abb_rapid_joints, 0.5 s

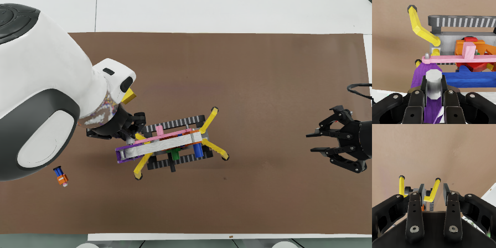R joints -3 -15 1 -123 21 105 69, 470 -330 262, -3 33 -94, -97 -24 -6, 35. L joints -9 8 -22 -94 -6 92 -38, 491 148 254, -25 -7 -97, 21 -98 1, 20. Camera 462 0 748, 11 0 -99, 0 -100 0
T_ROB_R: MoveAbsJ [-2.9,-14.8,0.9,-122.8,21.1,104.8,68.8], vmax, fine, tool0;
T_ROB_R: g_MoveTo 35.5;
T_ROB_L: MoveAbsJ [-8.7,7.7,-21.6,-94.2,-6.2,91.8,-37.7], vmax, fine, tool0;
T_ROB_L: g_MoveTo 19.8;

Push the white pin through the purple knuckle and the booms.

T_ROB_L: MoveAbsJ [-9.0,6.2,-22.1,-96.1,-6.7,91.2,-38.1], vmax, fine, tool0;
T_ROB_L: g_MoveTo 0.1;
